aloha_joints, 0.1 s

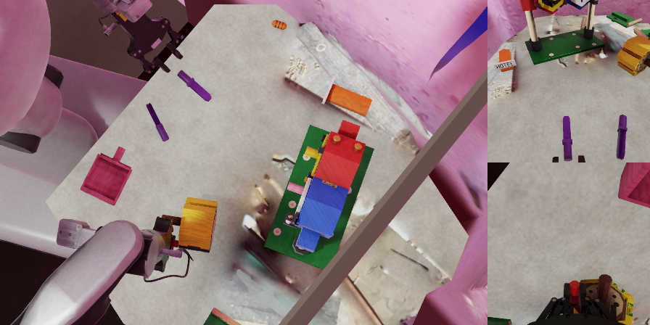R joints 64 58 -89 -119 -38 -30 64, 307 -152 45, 9 16 -98, -13 98 15, 11. L joints 66 10 0 -137 8 16 -16, 207 161 48, 72 -32 -62, -43 -90 -3, 26. Camera 459 -202 1343, -5 17 -98, 96 29 0
[1.151, 0.180, 0.002, -2.385, 0.139, 0.275, -0.287, 0.37, 1.117, 1.020, -1.549, -2.072, -0.658, -0.530, 1.110, 0.16]

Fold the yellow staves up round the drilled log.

[1.151, 0.180, 0.002, -2.385, 0.139, 0.275, -0.287, 0.38, 1.118, 1.019, -1.549, -2.071, -0.658, -0.531, 1.109, 0.00]
